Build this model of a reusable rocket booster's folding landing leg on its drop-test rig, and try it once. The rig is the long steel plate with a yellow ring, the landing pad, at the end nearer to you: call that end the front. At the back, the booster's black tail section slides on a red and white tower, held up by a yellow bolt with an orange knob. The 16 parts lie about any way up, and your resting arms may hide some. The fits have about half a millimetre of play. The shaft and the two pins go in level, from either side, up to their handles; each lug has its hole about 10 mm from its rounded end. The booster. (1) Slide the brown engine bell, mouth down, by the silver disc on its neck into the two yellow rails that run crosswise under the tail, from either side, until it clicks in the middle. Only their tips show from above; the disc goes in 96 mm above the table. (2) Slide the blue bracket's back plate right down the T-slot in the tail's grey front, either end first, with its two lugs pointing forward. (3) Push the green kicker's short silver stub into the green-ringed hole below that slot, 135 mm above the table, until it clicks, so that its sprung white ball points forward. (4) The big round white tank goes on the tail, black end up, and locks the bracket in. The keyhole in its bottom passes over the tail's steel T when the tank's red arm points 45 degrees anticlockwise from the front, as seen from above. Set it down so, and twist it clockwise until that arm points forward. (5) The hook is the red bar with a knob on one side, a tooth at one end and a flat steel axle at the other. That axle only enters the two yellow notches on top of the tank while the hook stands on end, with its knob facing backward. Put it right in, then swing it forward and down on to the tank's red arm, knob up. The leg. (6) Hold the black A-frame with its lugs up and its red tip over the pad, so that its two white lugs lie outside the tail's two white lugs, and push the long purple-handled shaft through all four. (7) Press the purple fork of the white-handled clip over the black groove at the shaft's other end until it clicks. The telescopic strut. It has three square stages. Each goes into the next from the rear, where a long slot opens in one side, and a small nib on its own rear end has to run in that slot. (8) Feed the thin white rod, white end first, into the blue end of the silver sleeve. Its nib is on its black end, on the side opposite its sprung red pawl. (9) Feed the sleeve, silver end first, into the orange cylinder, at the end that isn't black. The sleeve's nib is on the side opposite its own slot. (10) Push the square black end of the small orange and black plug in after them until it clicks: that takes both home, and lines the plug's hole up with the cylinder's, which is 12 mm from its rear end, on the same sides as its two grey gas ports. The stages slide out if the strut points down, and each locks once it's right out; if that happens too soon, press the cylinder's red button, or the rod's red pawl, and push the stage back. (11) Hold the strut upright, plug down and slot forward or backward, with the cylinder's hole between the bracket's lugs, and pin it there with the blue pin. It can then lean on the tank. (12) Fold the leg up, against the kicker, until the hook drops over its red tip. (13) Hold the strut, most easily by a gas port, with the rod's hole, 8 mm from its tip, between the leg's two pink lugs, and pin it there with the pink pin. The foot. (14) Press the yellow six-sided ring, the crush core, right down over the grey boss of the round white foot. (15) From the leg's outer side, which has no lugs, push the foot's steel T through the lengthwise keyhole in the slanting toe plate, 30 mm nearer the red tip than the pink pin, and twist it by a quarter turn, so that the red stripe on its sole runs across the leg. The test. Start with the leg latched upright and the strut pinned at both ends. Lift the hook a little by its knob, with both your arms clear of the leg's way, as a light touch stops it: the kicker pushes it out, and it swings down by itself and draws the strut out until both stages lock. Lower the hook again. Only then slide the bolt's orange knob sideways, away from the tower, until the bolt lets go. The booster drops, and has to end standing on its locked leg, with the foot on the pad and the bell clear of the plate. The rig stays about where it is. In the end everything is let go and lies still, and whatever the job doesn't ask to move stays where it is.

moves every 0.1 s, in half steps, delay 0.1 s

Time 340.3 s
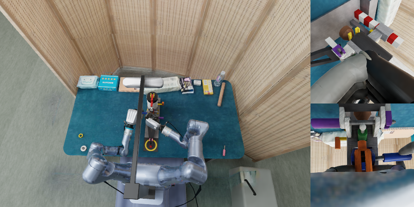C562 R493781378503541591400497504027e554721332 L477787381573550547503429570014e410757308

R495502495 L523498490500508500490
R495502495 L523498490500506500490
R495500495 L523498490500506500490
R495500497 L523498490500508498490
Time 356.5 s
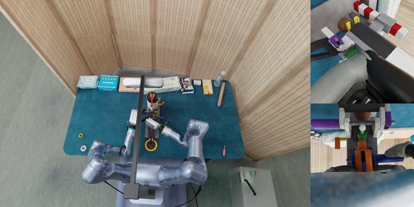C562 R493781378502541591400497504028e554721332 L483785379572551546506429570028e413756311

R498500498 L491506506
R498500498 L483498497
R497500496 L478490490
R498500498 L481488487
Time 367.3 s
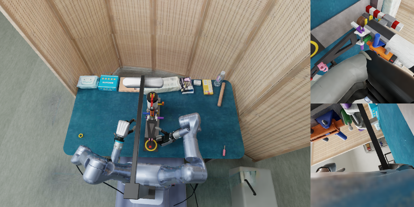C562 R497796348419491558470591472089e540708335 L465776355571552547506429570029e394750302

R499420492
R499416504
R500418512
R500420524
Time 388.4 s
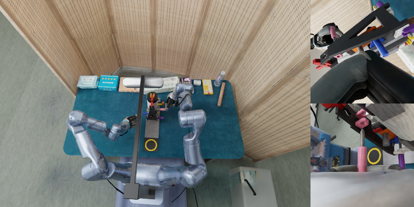C562 R516760375447562443503569572014e533666320 L474774371576502564469588535030e403694332

R501496506 L523496502487474482500
R499496504 L523496502487474482500
R499498504 L521496502484474480500
R499498504 L521496504484474480500
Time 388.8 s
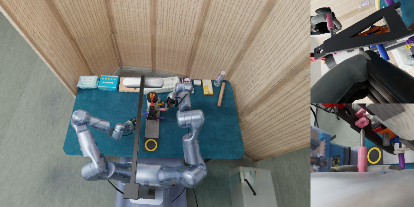C562 R517760375447562443503569572014e532666320 L477774371564501577474594521030e405697334

R499498504 L521494506486474480500
L519494505487474482500
L513496502492484489500
L513496502492486489500
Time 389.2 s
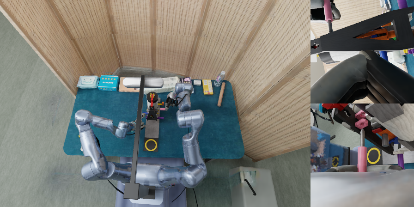C562 R517760376447563443503568573014e532666320 L480774372549502587484599507030e407699335

L513500504487478484500
L513498504492484487500
L513496504490484488500
L513498502485476482500
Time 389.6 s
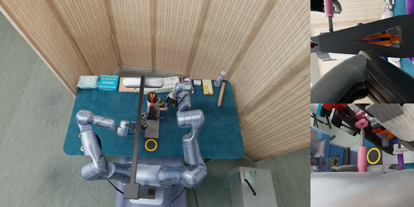C562 R516760376446563443503568573014e532666320 L482774372538505593493600498030e408701336

L511496504492486487500
L506498501
hold
hold
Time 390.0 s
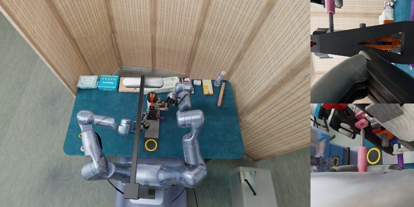C562 R516760376446563443503568573014e532666320 L483774372531508595499600492030e409703336

hold
L504500513
L508502525
L509500527
L510500521
L507500517
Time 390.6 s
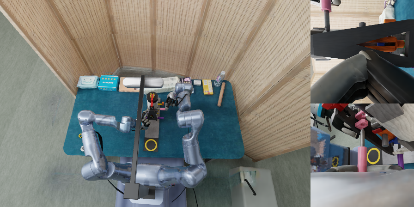C562 R516760376446563443503568573014e532666320 L484774376531508595499600492030e410703336

L507500515
L506500509
L508500509
L508500509
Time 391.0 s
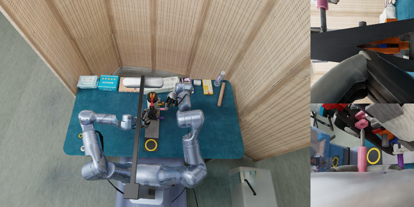C562 R516760376446563443503568573014e532666320 L485774379530508595499600492030e410704336

L508498511
L505498507502500500472
L505500503502500500472
L504500499500500500492
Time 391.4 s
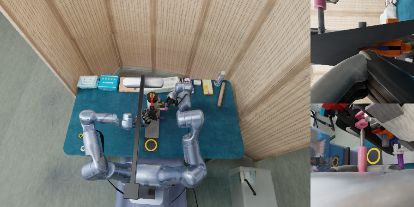C562 R516760376446563443503568573014e532666320 L486774381530507595500600492013e411704337

L502500500500500500492
L502500500500500500492
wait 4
L502500498506500499492
L501498496510500500492
L501500492510502500492
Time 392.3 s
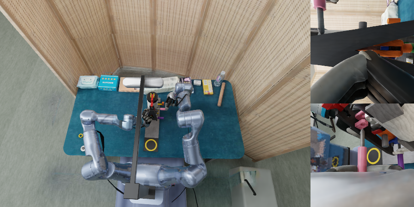C562 R516760376446563443503568573014e532666320 L486774381529505596500600495012e412705337

L501500492510502500492
L500502490510502500492
L500502490510502500492
L500502490510502500492
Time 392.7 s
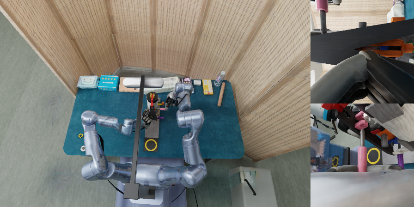C562 R516760376446563443503568573014e532666320 L486774380529497596500600504012e412707337

L500502490510502498492
L501502492
L501502492
L501502494
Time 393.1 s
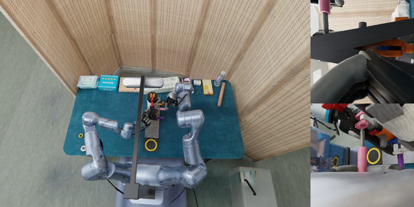C562 R516760376446563443503568573014e532666320 L486774379530491595500600509012e412710337

L501502496
L501502496
L501502496
hold
R498500502498500498490 L502500498498500500492
R495500507496500499490 L500500500496500501492
R495502507
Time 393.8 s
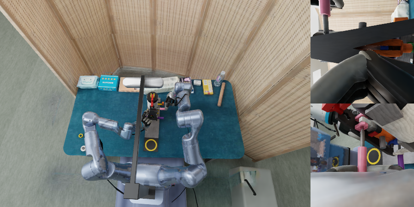C562 R516759377447562443503569572014e531667320 L486774379530492595500600508012e412710337

R496502501
R494502499
R492500499
R490500500
